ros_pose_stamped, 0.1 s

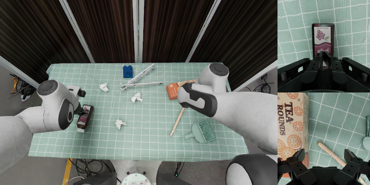R 511 -295 80, 0 0 -100, -96 -27 0, 85. L 406 310 90, -1 0 -100, -15 -99 0, 5. Camera 200 -11 881, 40 2 -92, 4 -100 0
right_pose: {position: {x: 0.5109, y: -0.2946, z: 0.0798}, orientation: {x: 0.797, y: -0.605, z: 0.000, w: 0.001}}
right_gripper: {position: 0.0849}
left_pose: {position: {x: 0.4061, y: 0.3105, z: 0.0897}, orientation: {x: 0.997, y: -0.078, z: -0.007, w: 0.002}}
left_gripper: {position: 0.0049}

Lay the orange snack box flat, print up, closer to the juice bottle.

right_pose: {position: {x: 0.5438, y: -0.2935, z: 0.0843}, orientation: {x: 0.792, y: -0.611, z: -0.001, w: 0.001}}
right_gripper: {position: 0.0850}
left_pose: {position: {x: 0.4065, y: 0.3112, z: 0.0911}, orientation: {x: 0.997, y: -0.077, z: -0.008, w: 0.001}}
left_gripper: {position: 0.0000}
